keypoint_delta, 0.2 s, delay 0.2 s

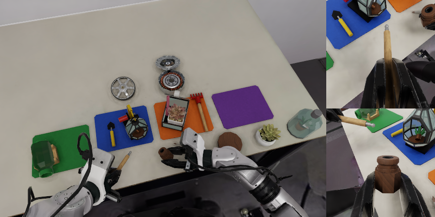R 10 650 202, -94 30 15, 22 22 95, 30. L -119 600 147, 34 74 58, 91 -11 -39, 9. Camera 712, 0 88 48, 100 0 0

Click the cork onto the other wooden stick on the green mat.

R497488520518536515499512460 L489489525532506449556507452
